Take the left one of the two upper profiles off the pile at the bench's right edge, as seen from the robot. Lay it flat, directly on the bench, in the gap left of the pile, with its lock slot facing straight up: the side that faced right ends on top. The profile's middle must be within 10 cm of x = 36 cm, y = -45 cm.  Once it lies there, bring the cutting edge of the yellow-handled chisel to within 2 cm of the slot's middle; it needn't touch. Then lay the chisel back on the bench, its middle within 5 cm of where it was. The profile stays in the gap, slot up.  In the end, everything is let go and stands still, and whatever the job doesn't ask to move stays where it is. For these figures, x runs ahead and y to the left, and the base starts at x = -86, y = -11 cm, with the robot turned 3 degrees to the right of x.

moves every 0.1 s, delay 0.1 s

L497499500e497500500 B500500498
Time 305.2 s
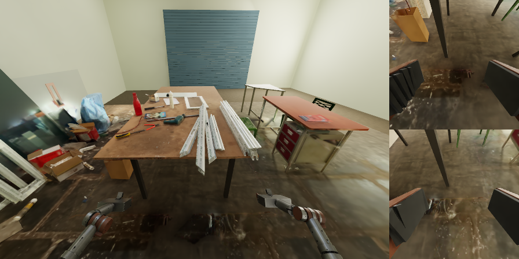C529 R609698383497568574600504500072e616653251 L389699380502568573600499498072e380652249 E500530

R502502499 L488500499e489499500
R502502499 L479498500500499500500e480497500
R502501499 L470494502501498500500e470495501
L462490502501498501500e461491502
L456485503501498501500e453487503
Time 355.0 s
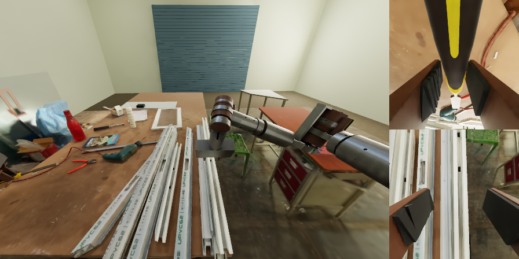C530 R519607369502586551600498500059e592563340 L277631359518598513440500580026e315551293 E500530

L501514500
L500510499
L499510499
L500513500
L500510498e498503497
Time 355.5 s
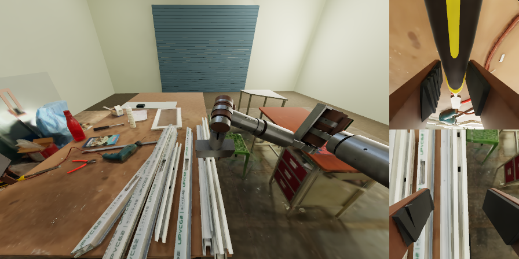C530 R519607369502586551600498500059e592563340 L277637359518597513440500580026e315553294 E500530

L500509499
L500513500
L500510499
L500509499
L500513500
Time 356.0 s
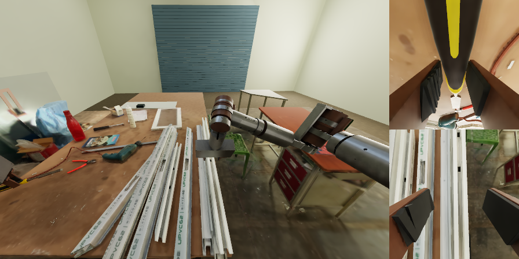C530 R519607369502586551600498500059e592563340 L278643359518597513440500580026e316556295 E500530

L500510500
L500509499
L500512499e500503500
L500510499
L500507499
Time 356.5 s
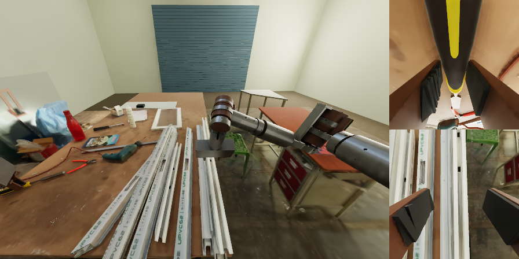C530 R519607369502586551600498500059e592563340 L278648359518598513440501580026e317558296 E500530

L500504500500499501518
L500502500500499501518
L501496501500500499511
L500493500
L499486500
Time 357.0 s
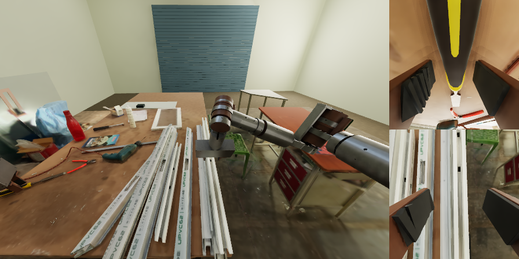C530 R519607369502586551600498500059e592563340 L277647359518598513439500579044e316557295 E500530

L500479500
L501472501501500500508
L500466501501500500508
L500469502
L500474502
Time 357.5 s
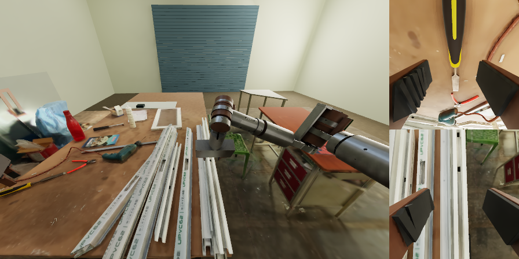C530 R519607369502586551600498500059e592563340 L278632359518598513439500579052e315552292 E500530

L501483502
L501490502
L500495500
hold
hold
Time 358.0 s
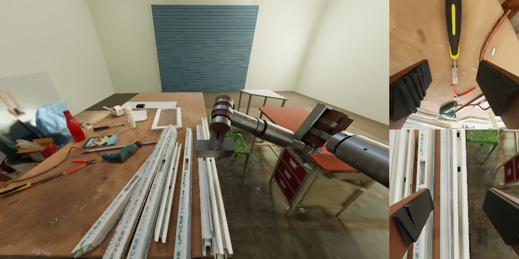C530 R519607369502586551600498500059e592563340 L278627360518597514439500579052e315550291 E500530

hold
hold
hold
hold
hold
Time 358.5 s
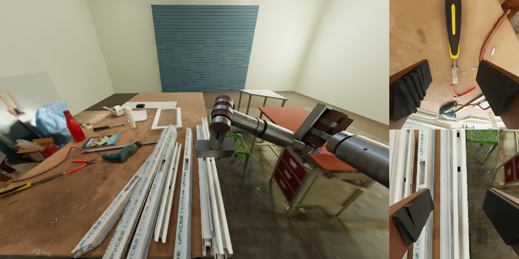C530 R519607369502586551600498500059e592563340 L278627360518597514439500579052e315550291 E500530

hold
hold
hold
hold
hold
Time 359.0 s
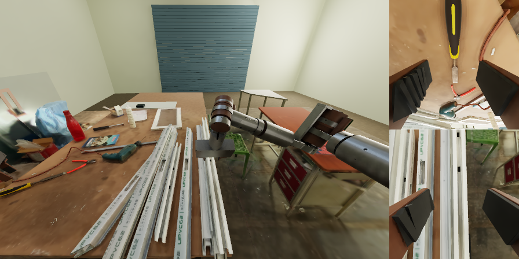C530 R519607369502586551600498500059e592563340 L278627360518597514439500579052e315550291 E500530

hold
hold
hold
hold
hold
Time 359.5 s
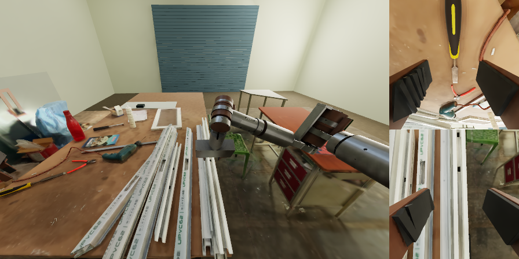C530 R519607369502586551600498500059e592563340 L278627360518597514439500579052e315550291 E500530

done
